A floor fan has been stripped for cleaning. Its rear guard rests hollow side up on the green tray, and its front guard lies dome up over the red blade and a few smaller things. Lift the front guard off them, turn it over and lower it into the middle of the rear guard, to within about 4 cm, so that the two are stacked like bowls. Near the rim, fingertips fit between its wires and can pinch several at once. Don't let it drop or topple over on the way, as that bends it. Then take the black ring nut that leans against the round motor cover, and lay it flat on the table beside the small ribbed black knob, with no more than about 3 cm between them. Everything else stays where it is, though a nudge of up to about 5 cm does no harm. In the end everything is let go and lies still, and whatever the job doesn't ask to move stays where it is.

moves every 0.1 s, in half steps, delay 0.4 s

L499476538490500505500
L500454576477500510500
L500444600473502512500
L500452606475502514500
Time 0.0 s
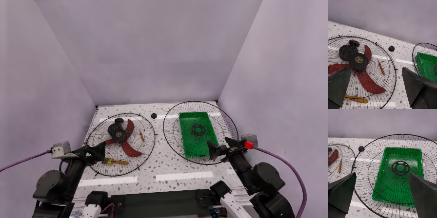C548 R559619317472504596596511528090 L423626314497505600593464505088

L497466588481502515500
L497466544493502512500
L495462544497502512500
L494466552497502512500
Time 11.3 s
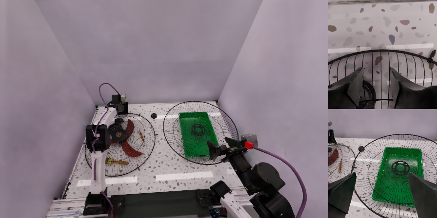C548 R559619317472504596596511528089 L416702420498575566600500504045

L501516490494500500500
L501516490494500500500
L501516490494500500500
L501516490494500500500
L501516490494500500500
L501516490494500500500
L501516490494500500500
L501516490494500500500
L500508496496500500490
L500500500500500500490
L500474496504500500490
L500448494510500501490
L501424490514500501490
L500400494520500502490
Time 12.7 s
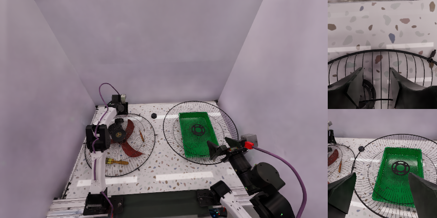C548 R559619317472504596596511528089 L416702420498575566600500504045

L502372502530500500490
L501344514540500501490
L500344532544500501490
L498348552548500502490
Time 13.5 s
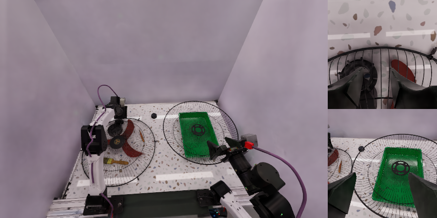C548 R559619317472504596596511528089 L416701406498583556600499504045

L498356578556500502490
L498366578554500502490
L499370570552500502490
L498372558550500502490
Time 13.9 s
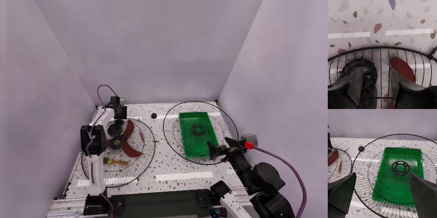C548 R559619317472504596596511528089 L416700406498583556600499504045

L499372542548500502490
L500372528548500502490
L500402528540500501490
L500408524538500501490
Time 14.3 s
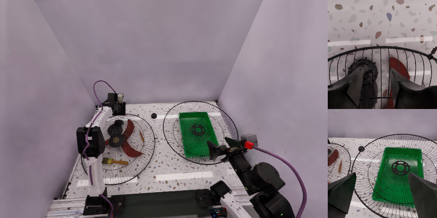C548 R559619317472504596596511528089 L416684408498575566600499504045

L498414522536500501490
L499412510536500501490
L501426516534500501490
L499418510534500501490
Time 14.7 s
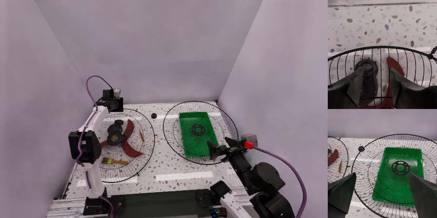C548 R559619317472504596596511528089 L416670405498567574600499504045

L499416508534500501490
L500412500536500501490
L499428510532500500490
L500424504534500501490
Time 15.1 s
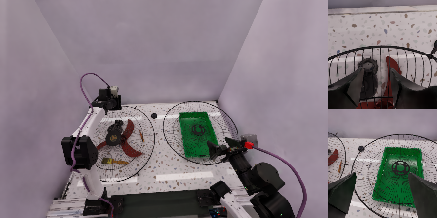C548 R559619317472504596596511528089 L416660401497562579600499504045

L500424502534500501490
L499422492534500503490
L498434504530500502490
L498426500532500502490
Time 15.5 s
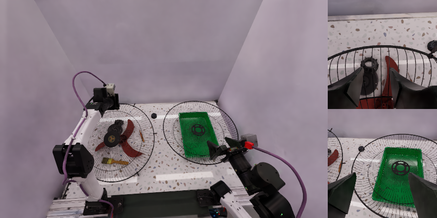C548 R559619317472504596596511528089 L417650396497555583600499504045

L500428496532500500490
L499428486532500500490
L498440498530500500490
L498434496530500502490
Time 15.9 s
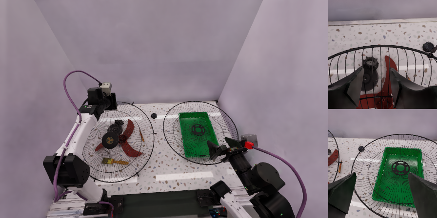C548 R559619317472504596596511528089 L417641390497549587600499504045

L499436492530500502490
L499432484532500500490
L498444494528500502490
L499440490530500502490
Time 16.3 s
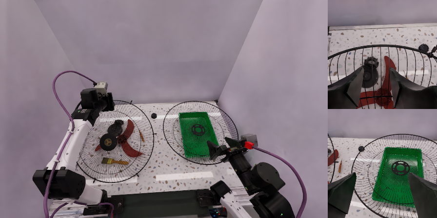C548 R559619317472504596596511528089 L417631381497542591600499504045

L499442488530500502490
L500442478530500500490
L499454492526500502490
L499452490526500502490
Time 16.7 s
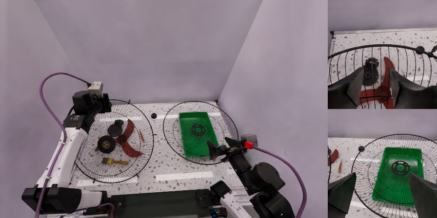C548 R559619317472504596596511528089 L417623374497535594600499504045

L499454488526500502490
L500450476526500502490
L499460490522500502490
L499462486522500502490
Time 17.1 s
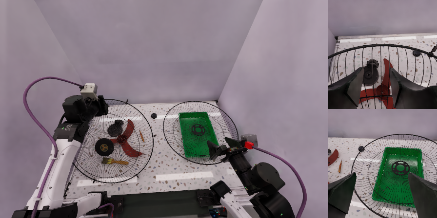C548 R559619317472504596596511528089 L418616364497527596600499504045

L499464484522500502490
L498462474524500500490
L499470488520500502490
L499472486520500502490
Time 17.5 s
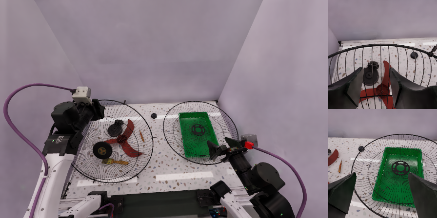C548 R559619317472504596596511528089 L418609354497518598600499503045

L499474486518500501490
L500470476520500502490
L499478490516500501490
L499478486516500501490
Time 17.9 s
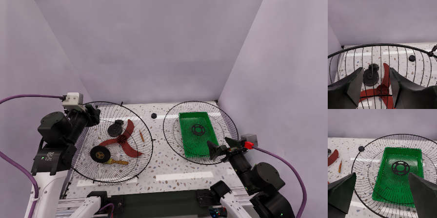C548 R559619317472504596596511528089 L418604344497510599600499503045

L499480484516500501490
L499478482516500501490
L498480472518500501490
L499480466516500501490
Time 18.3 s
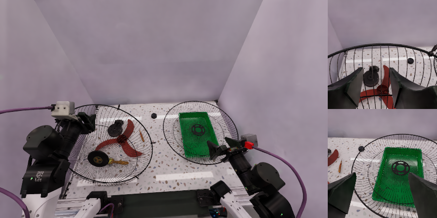C548 R559619317472504596596511528089 L419599332497501600600499503045

L499486486514500501490
L503486484512502501490
L503488484512502501490
L503490492510502501490
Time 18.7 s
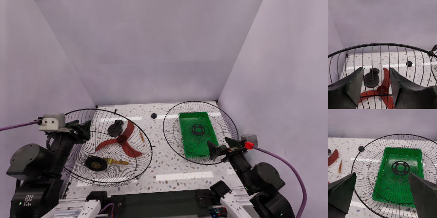C548 R559619317472504596596511528089 L419595319496490599600499504045

L504490480512502501490
L504492478512504501490
L505494492508504501490
R478496498500488500500 L503496484508504501490
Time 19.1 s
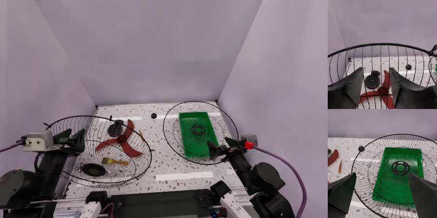C548 R559619317472504596596511528089 L419592308495482598600499505045

R458490495498476500500 L497498482508498501490
R456490495498474500500 L493498491506494498490
R446486494498470502500 L496472500
R447478490500470502500 L499446516
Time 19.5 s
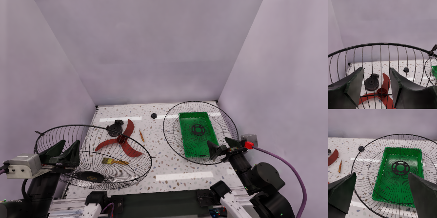C548 R559619317471504596595511529089 L421591297499474597600500501045

R449472488502470504500 L500430524494500500490
R445466482502466506500 L502402532
R449464484502468506500 L503380536
R453464484504470506500 L503376538510502501490
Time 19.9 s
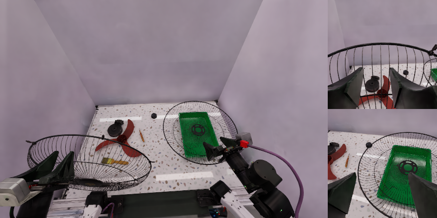C548 R551621317457508590590510542089 L420591288496473596600499504045

R448464478501466508473 L517372560514512499490
R442464473501462508473 L530378581516520497490
R448462474503466508479 L535390589516522497490
R446460470503464508500 L546390602521530494490
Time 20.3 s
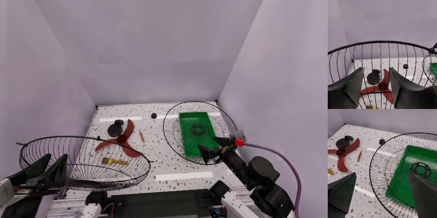C548 R545619315445509583583511554086 L420582285496478597600499504045

R444462466501462508500 L554390608523536492490
R460462473503472508500 L545394590527530494490
R467464479503478508500 L540388577533526494490
R464464473501474508500 L546382580537530495490
